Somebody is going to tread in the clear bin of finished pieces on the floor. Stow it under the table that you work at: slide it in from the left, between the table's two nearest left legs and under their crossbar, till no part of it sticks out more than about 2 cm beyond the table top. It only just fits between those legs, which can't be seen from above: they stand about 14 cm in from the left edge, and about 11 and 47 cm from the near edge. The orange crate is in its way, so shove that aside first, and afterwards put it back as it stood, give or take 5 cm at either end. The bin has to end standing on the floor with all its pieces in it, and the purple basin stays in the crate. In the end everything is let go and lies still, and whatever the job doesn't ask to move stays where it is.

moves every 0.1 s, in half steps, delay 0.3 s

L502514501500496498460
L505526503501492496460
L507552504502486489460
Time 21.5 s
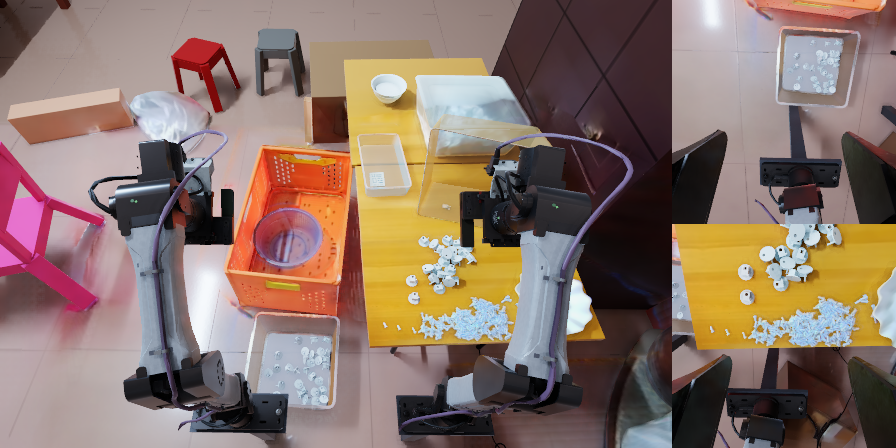C556 R574666351498587550600499505087 L440667349502588547600499498087

L510562506507478486460
L510554508513476487460
L514554517517474486477
L514556525519472485500
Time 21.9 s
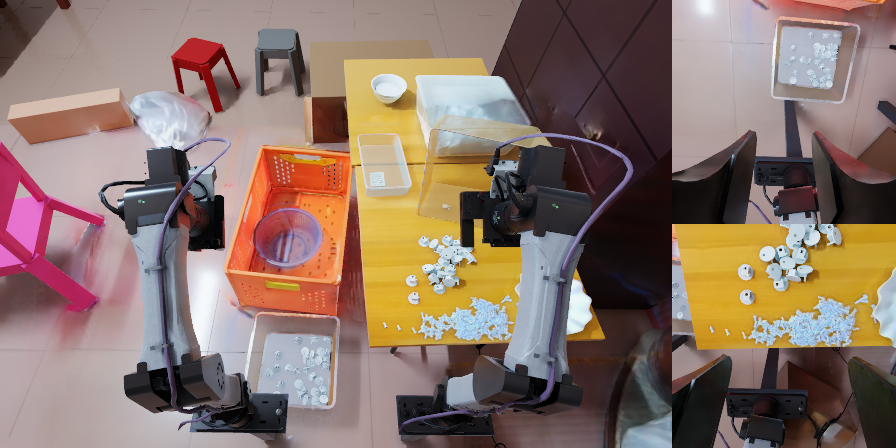C556 R574666351498587550600499505087 L441675349503591542600496502032

L516564525516470482500
L512542526515476486500
L513542528517476486500
L515546527519476483500
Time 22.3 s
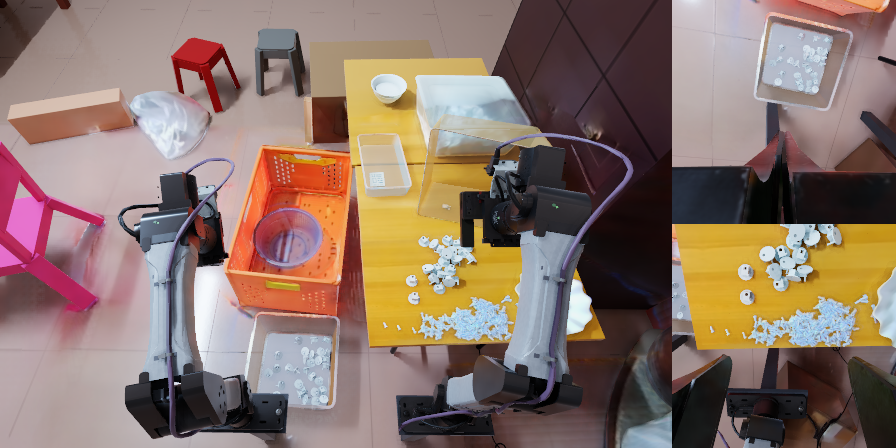C556 R574666351498587550600499505087 L442688348503590543599490514000

L520562522516472482500
L518542523515478484500
L517542529517478484500
L518546531519476483500
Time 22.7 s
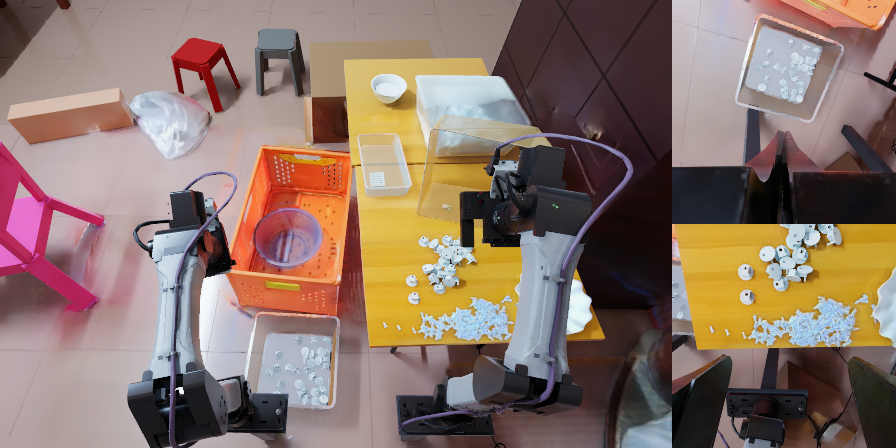C556 R574666351498587550600499505087 L443700350503590545595484526000

L521564526516474480500
L520544522515480484500
L517540529519478483500
L519544535519476483500
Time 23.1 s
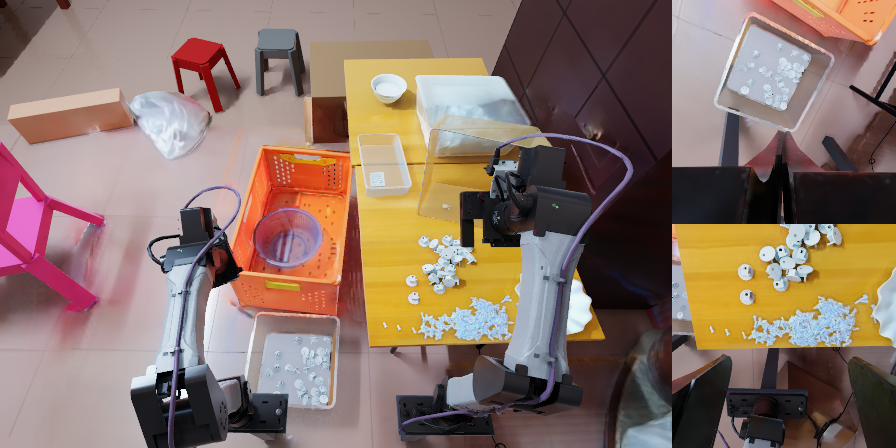C556 R574666351498587550600499505087 L445712351503589546590478537000

L521562530516474480500
L519544528514480482500
L518548531514478482500
L518556533514476480500
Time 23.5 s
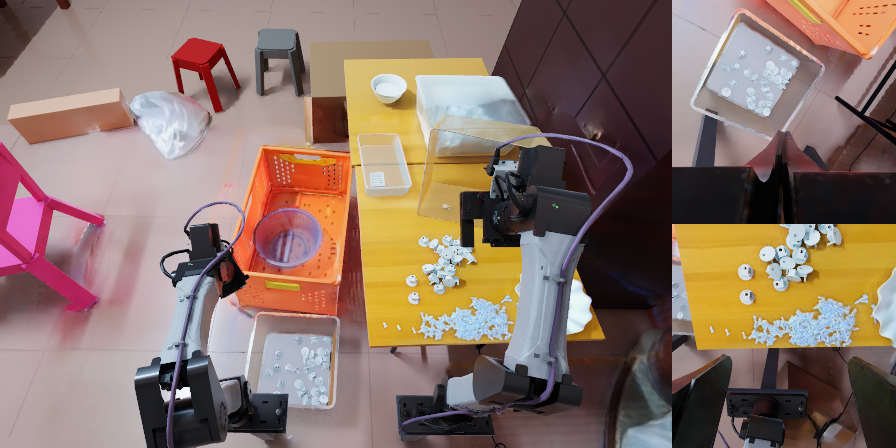C556 R574666351498587550600499505087 L447723351503588548584471547000

L521574528511474479500
L519556526510480483500
L516550533514478482500
L516550539518476481500
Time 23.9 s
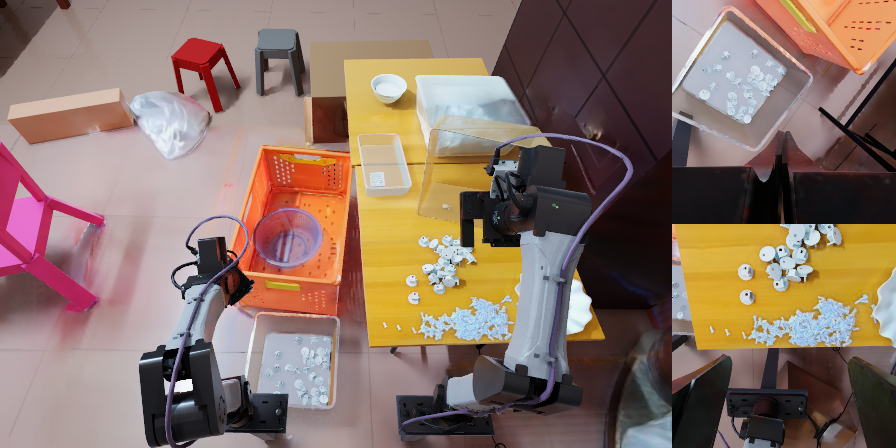C556 R574666351498587550600499505087 L449733353503586550575465555000

L516570533514474480500
L517554527512480483500
L516548533515478484500
L516548541519476483500
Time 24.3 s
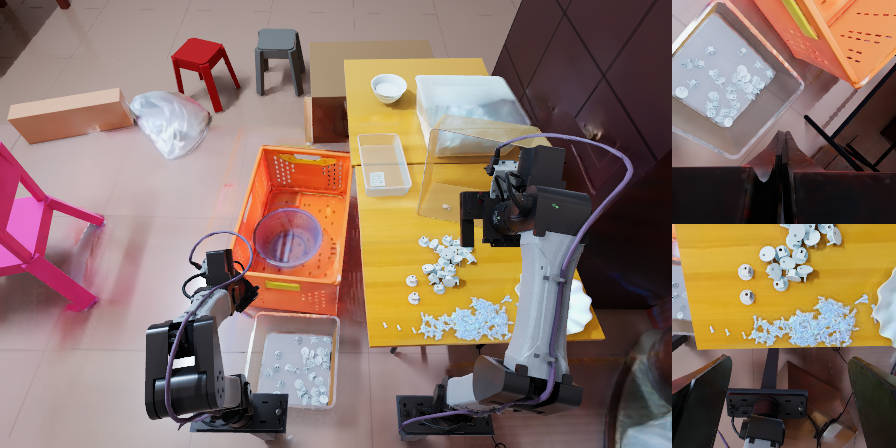C556 R574666351498587550600499505087 L450745354504586551566459563000

L517566537516472482500
L513552528513478485500
L510546535517476486500
L508546543521474485500
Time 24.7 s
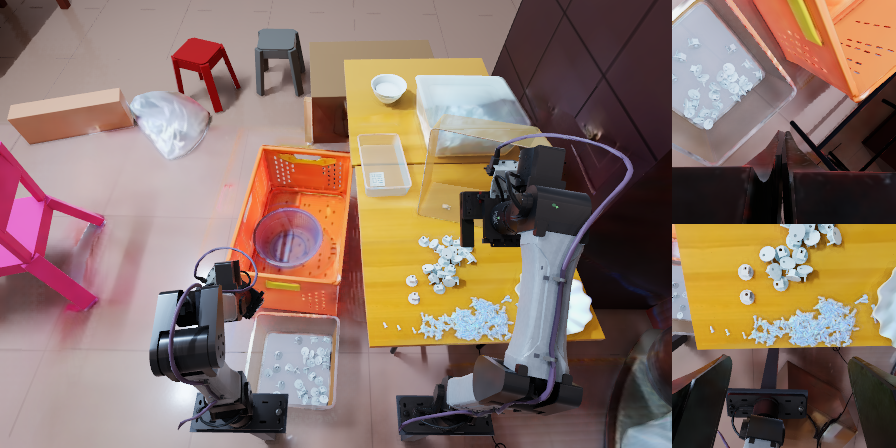C556 R574666351498587550600499505087 L453757355505585552555454570000

L511566537517472484500
L509548529515476486500
L509544537518474488500
L508546543520472487500
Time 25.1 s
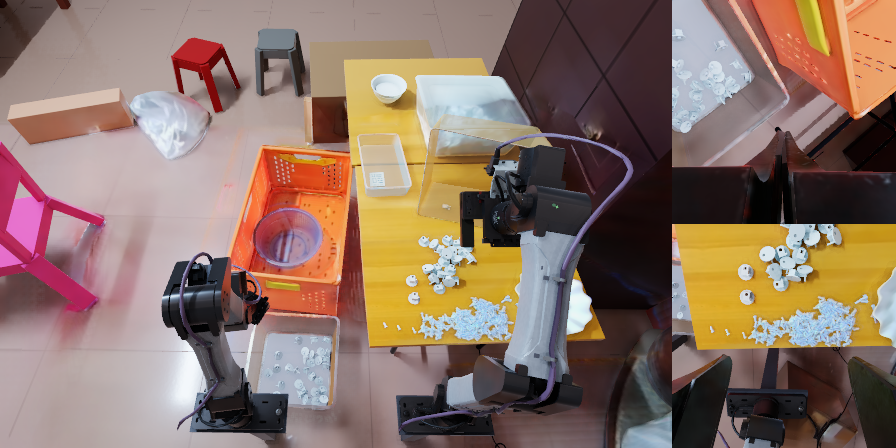C556 R574666351498587550600499505087 L455769356505584553544450575000

L511566538517470484500
L507546539515476486500
L504540550520476487500
L505544556521474487500
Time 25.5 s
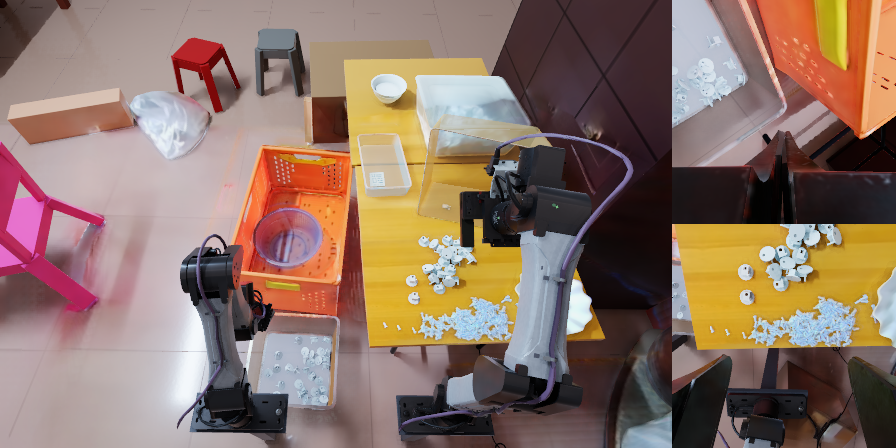C556 R574666351498587550600499505087 L457781356505584554531448579000

L509568547517472486500
L507554531511478487500
L505548540514480489500
L504548550518480490500
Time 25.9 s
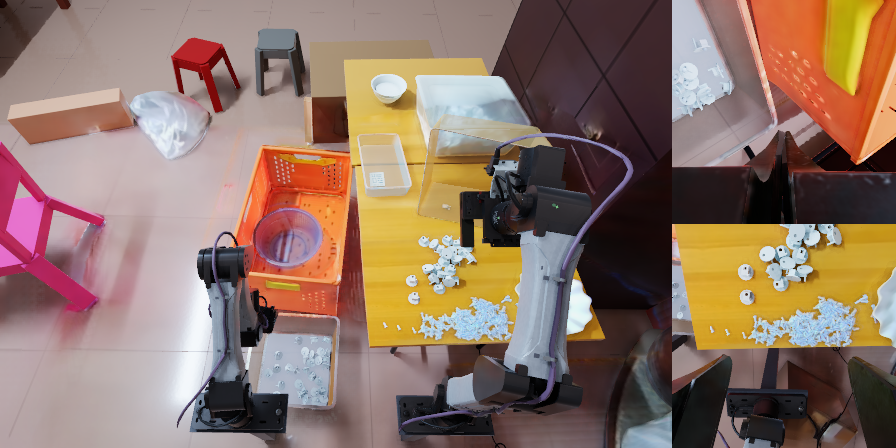C556 R574666351498587550600499505087 L458792359504582558519443580000

L506558550516482490500
L506554544513486493500
L502538543511490495500
L500528541512492497500
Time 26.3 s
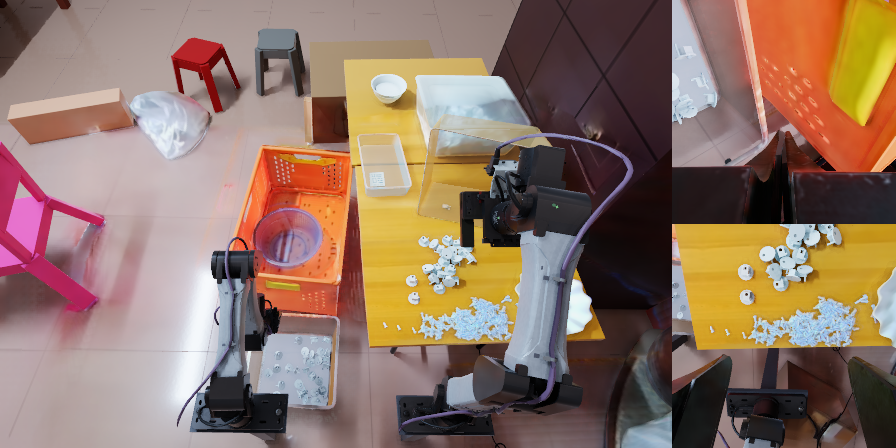C556 R574666351498587550600499505087 L459802364503579561509439578000

L500526535510494498500
L502524524508496498500
L502522516
L501518512
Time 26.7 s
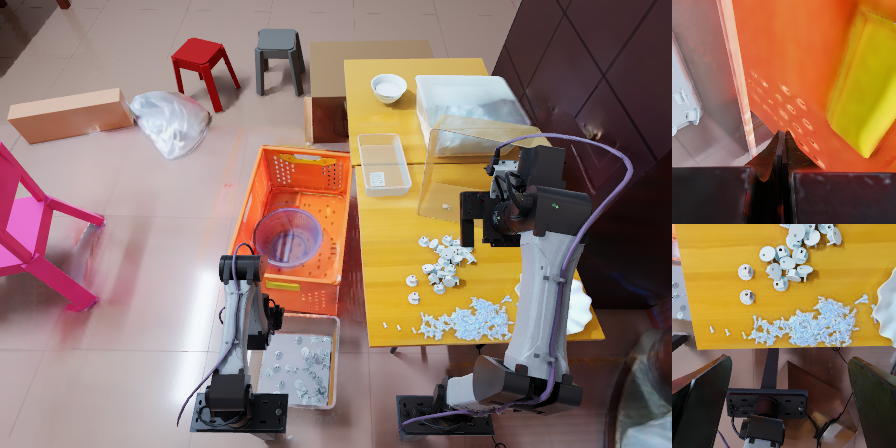C556 R574666351498587550600499505087 L459809371502576565504434575000

L501516512
L501518512504498499500
L502520510
L501520504
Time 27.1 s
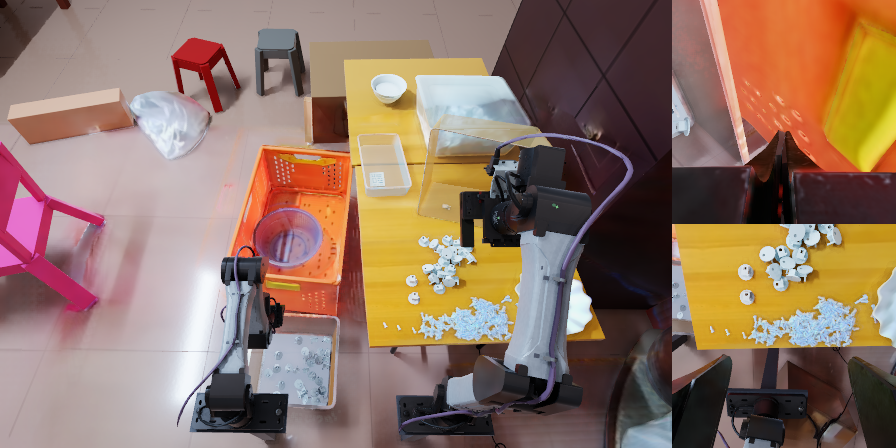C556 R574666351498587550600499505087 L459811374502574568503432574000

L502514501
L501512498
L501512496
L501512494
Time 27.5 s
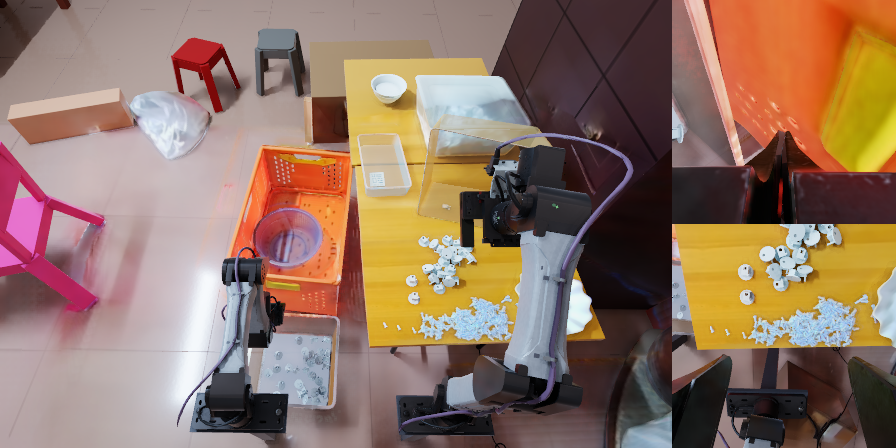C556 R574666351498587550600499505087 L459813376502572569503431572000

L501512494
L501510496
L501506498
hold
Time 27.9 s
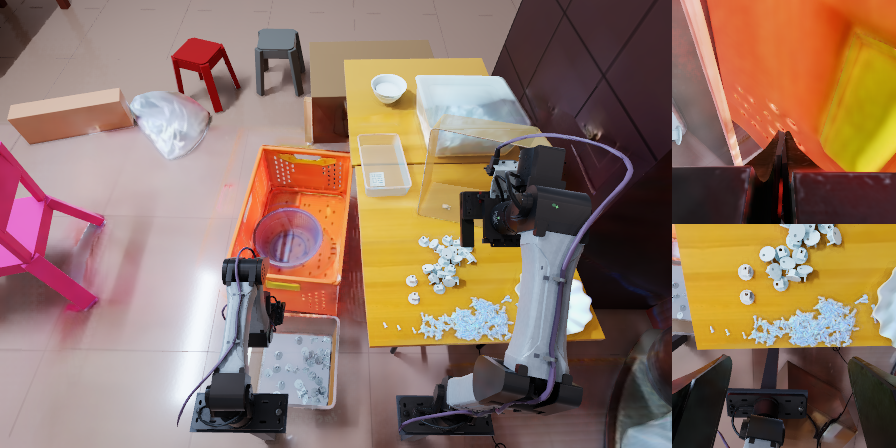C556 R574666351498587550600499505087 L459813376502572569503431572000

hold
hold
hold
L499500506
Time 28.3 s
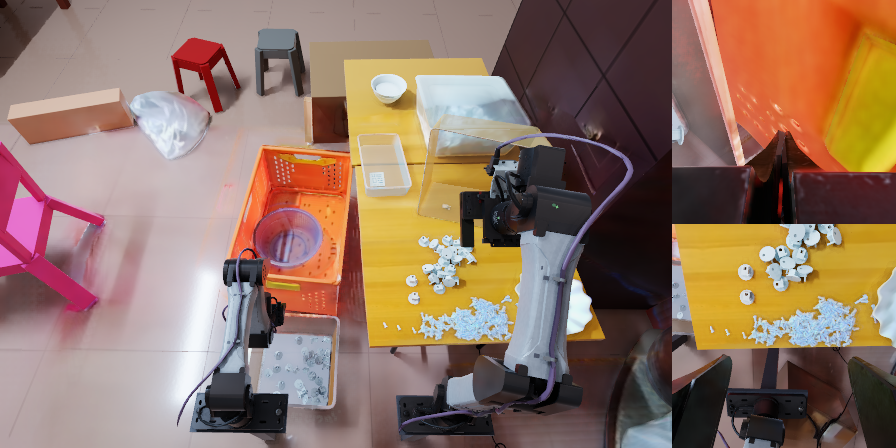C556 R574666351498587550600499505087 L460814376501573569502431573000

L499500513
L500500535
L500500551
L499496558
L501492557
L501488549
L501484549
